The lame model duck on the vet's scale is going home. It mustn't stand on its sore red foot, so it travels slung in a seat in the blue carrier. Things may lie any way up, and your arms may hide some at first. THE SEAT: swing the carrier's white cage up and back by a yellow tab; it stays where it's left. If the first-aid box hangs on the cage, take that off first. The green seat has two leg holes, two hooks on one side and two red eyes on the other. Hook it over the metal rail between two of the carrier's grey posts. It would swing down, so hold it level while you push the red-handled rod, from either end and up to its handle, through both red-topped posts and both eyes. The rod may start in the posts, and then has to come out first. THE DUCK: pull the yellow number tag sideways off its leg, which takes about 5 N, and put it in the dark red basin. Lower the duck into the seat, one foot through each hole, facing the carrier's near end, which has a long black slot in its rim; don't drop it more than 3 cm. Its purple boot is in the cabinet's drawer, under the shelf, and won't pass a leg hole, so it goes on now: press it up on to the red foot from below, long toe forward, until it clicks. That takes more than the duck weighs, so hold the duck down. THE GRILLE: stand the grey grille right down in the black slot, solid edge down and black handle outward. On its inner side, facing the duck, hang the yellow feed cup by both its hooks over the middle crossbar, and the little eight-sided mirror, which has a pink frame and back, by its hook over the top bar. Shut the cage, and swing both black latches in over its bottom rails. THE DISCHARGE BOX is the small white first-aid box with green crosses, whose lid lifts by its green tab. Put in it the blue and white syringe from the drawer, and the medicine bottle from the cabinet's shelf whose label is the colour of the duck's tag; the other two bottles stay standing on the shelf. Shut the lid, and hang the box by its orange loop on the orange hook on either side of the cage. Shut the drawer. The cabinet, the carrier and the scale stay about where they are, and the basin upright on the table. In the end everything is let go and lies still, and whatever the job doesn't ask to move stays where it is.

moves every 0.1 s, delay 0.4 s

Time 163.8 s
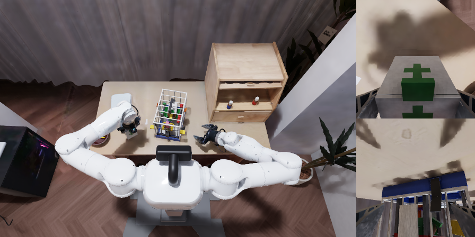C561 R533796391438557553435501424085e615713308 L424794391487599505414492449070e383714328

L513495518498529496490
L514494519499529496490e514453524
L514493519500529495490e527415532
L507491519500534497490e534416531
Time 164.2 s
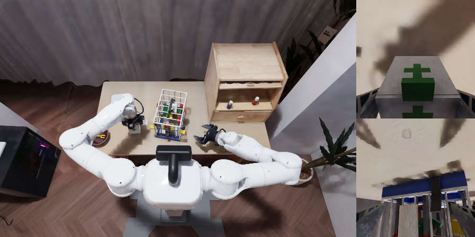C561 R533796391438557553435501424085e615713308 L430792398495600503400496493070e387712335

L501489520499539498490e538430528
L500488520499544498490e537447524
L502486520499548497490e538456523
L504486518499551497490e540464522
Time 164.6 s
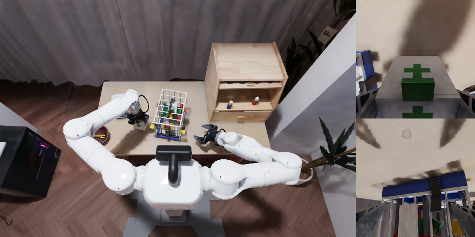C561 R533796391438557553435501424085e615713308 L440792405505600503404504528070e392702342

L506486516499554498490e540472522
L505487515500554498490e537482520
L505488515501550498490e532491518
L506491516503541498490e524500514
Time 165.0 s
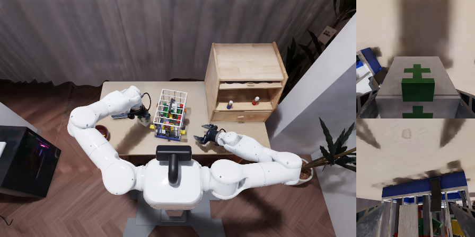C561 R533796391438557553435501424085e615713308 L445790413513599505421507560070e401689349

L509494519505531496490
L513496518505529494490
L514494519506528494490
L507496512504515497490
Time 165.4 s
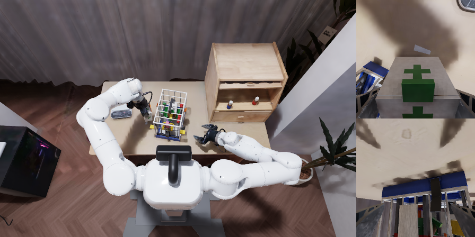C561 R533796391438557553435501424085e615713308 L450786419520598498475507597070e413684356

L500498505
hold
hold
hold
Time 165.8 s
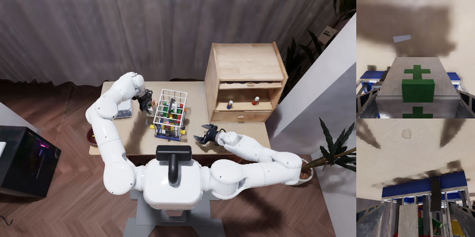C561 R533796391438557553435501424085e615713308 L456784425525597495517500599070e419688360

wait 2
L505500499
L510499499500499499490
L516499498
L518500498
L515503497
L511505498
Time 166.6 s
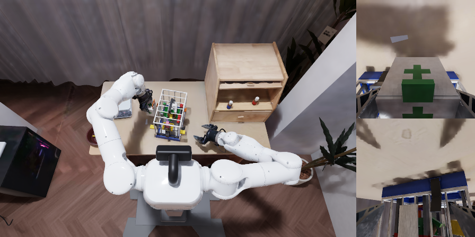C561 R533796391438557553435501424085e615713308 L456784426526597496517500599070e420688360

L506509498
L504512499
L502508499
L501503500
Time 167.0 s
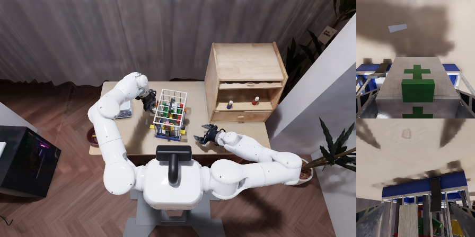C561 R533796391438557553435501424085e615713308 L462785425526596496517500599070e421688361

hold
hold
L501500500501500500517
L501500500501500500517
